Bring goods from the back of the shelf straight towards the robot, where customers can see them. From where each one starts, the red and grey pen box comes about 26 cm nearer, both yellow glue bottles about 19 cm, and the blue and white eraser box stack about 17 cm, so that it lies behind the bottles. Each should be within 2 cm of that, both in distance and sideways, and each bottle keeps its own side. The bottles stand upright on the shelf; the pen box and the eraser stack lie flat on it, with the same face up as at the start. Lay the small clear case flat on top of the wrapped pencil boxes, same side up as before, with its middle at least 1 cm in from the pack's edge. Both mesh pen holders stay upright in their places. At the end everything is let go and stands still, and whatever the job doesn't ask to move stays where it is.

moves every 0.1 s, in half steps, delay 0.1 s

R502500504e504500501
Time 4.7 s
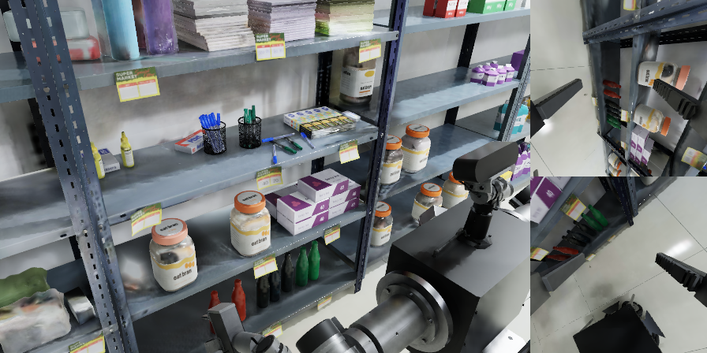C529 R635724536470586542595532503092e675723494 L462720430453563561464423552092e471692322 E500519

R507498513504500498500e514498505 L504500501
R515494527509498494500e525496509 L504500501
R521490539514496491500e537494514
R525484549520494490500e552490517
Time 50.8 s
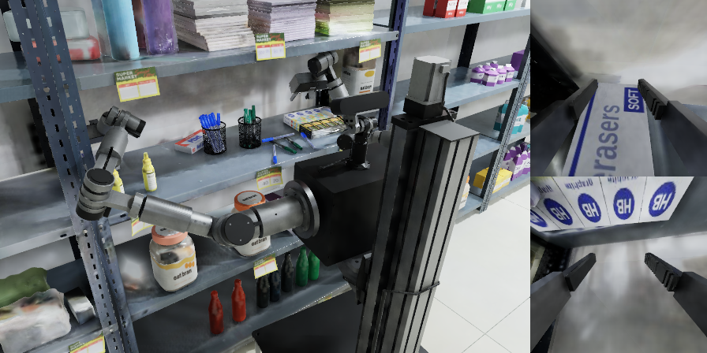C529 R530636660471569566408500460064e575642583 L350644563449558563578501562052e403615447 E500519

L491510518492504494500
L491510520490504493500
L490510522490504493500
L488512523490504490500
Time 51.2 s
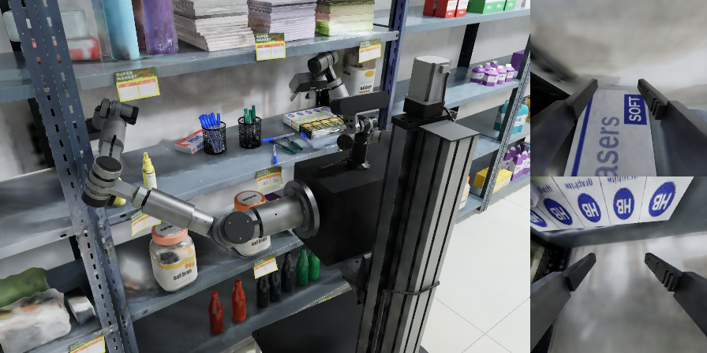C529 R530636660471569566408500460064e575642583 L347646567454565561580501560052e406611456 E500519

L489512524490504490500
L494512520492504494500
L499520511
L497526505
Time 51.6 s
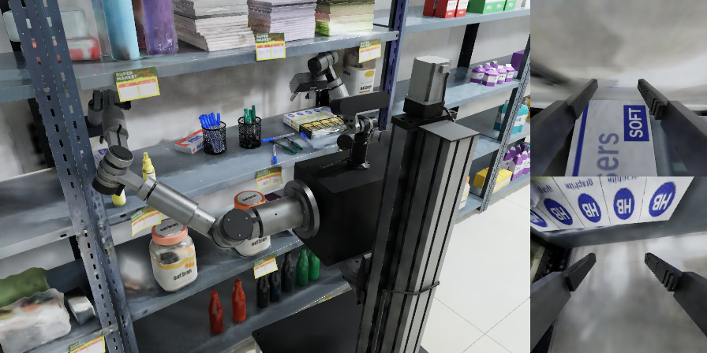C529 R530636660471569566408500460064e575642583 L345649571459571557582500557052e408610466 E500519

L495528504
L498524504
L506512492497500496500
L513502480494500494500
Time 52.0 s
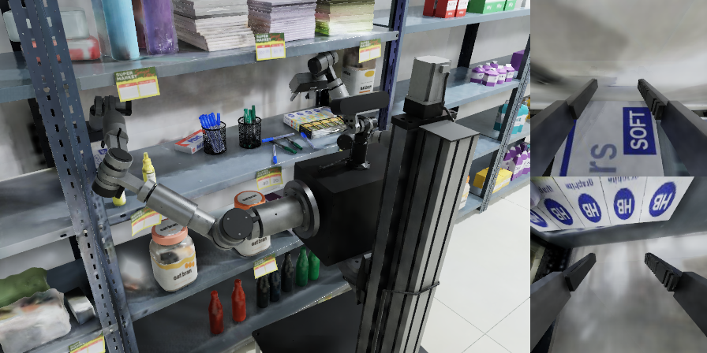C529 R530636660471569566408500460064e575642583 L345654572460572557582500557052e407612467 E500519

L517500477491500495500
L517500477491500495500
L516500479494500494500
L516500479492500494500
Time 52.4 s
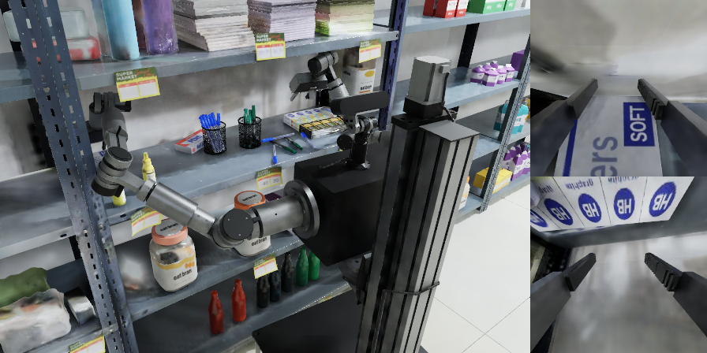C529 R530636660471569566408500460064e575642583 L348653567463576553582500558052e408610466 E500519

L517500477490498493500
L517502477489498492500
L517502477489500492500
L512502486493500496500
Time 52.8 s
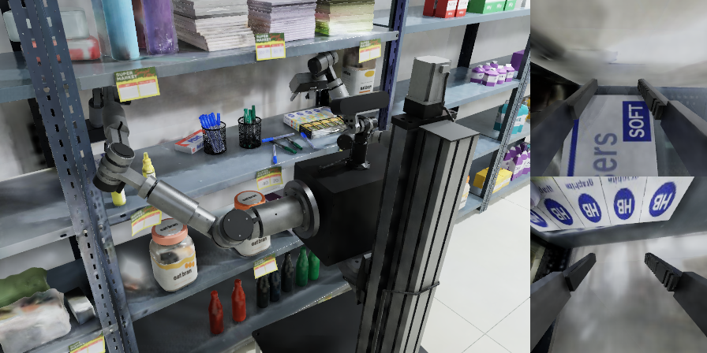C529 R530636660471569566408500460064e575642583 L351653563467582547581500558052e409609467 E500519

L511500488493500496500
L516500479490500493500
L517502477489500492500
L516502479490500493500
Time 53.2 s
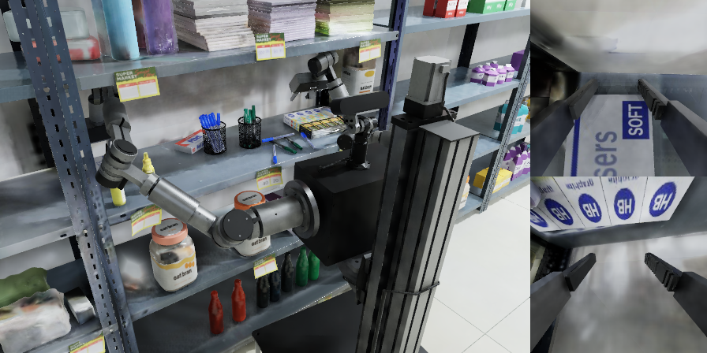C529 R530636660471569566408500460064e575642583 L354654559471586541581500558052e411607468 E500519

L518502480495500497500
L516500479
L515500476
L515500476
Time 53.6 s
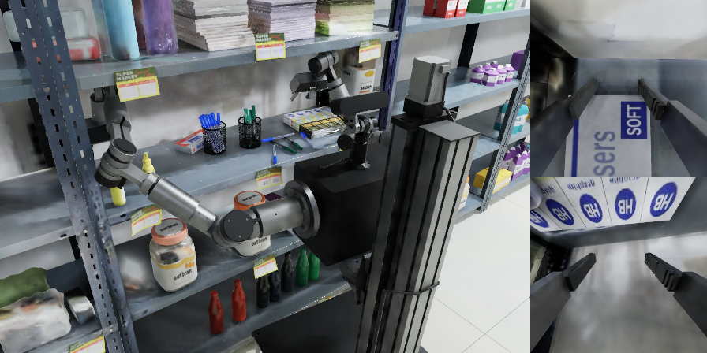C529 R531636660472569566408500460064e575642582 L358654555472588538582501558052e411606466 E500519

L510500485
L508498484
L514500478
L517500477500498500500
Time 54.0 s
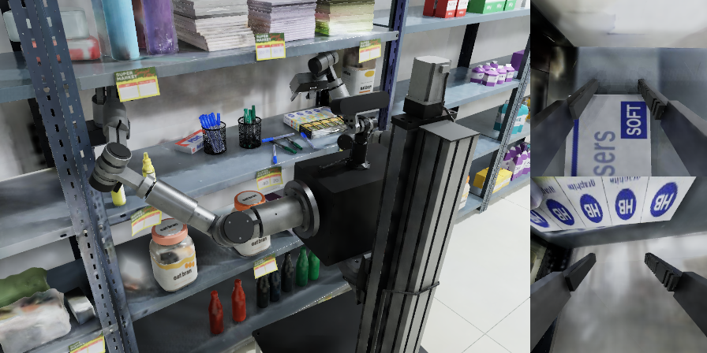C529 R531636660472569566408500460064e575642582 L361654551472588538582501558052e409606460 E500519

L517500477
L510498485
L510500485
L513500480
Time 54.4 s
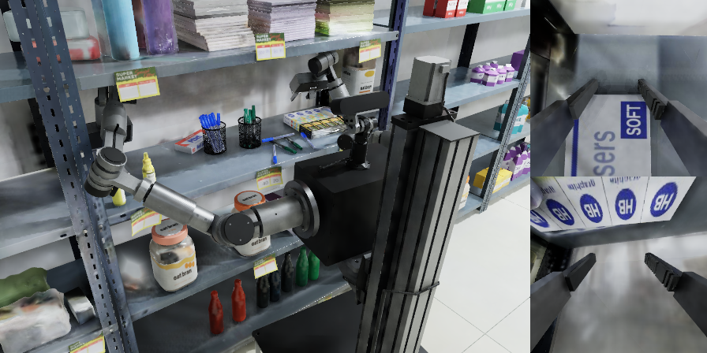C529 R531636660472569566408500460064e575642582 L364654547472588538581501558052e408606455 E500519

L515500476
L517498477
L510498485
L510500485
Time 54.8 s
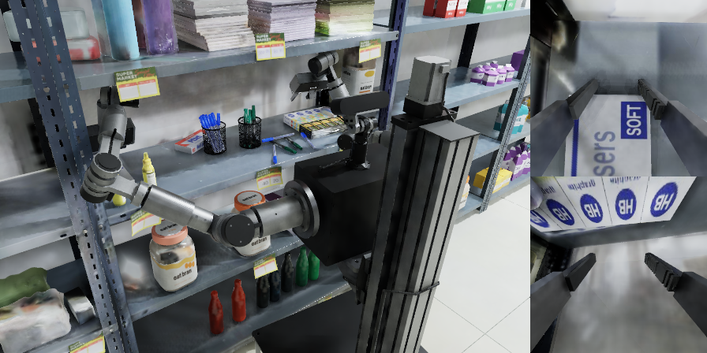C529 R531636660472569566408500460064e575642582 L367654542472588538581501558052e407607449 E500519

L514502478499498497500
L514500478
L515500481
L511500483
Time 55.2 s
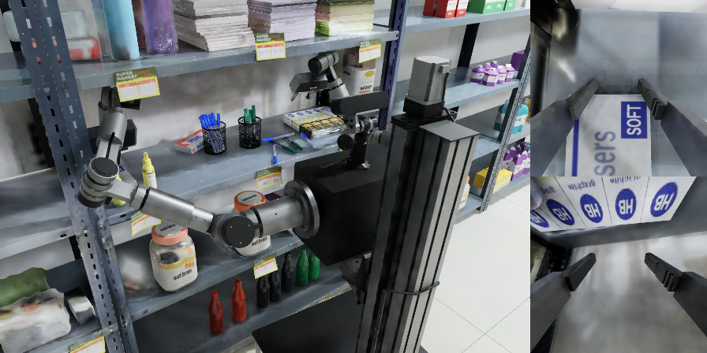C529 R531636660472569566408500460064e575642582 L370654538472588538581500559052e406609445 E500519

L503490495511500508540
L498478504523500517540
L495474504526500519529
L494474503524500519516
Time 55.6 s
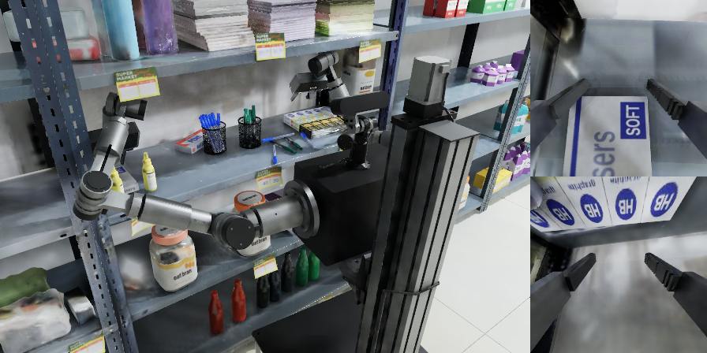C529 R531636660472569566408500460064e575642583 L371651537466582546581500559083e404614437 E500519

L495474504524500519500
L495474504526500519500
L494476503525500518500
L495476504525500518500
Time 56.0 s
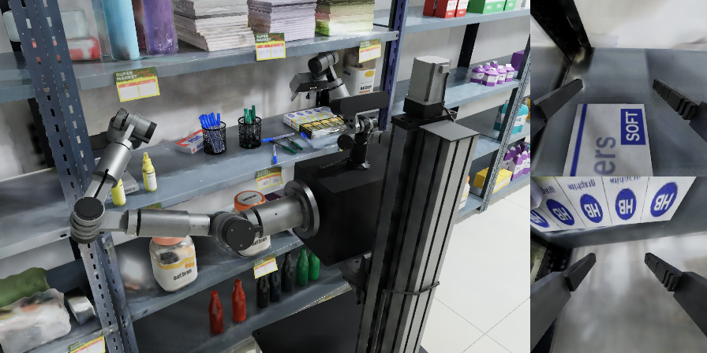C529 R531636660472569566408500460064e575642583 L370646538455566560580501559092e402625429 E500519

L498486504515500510500
hold
hold
hold
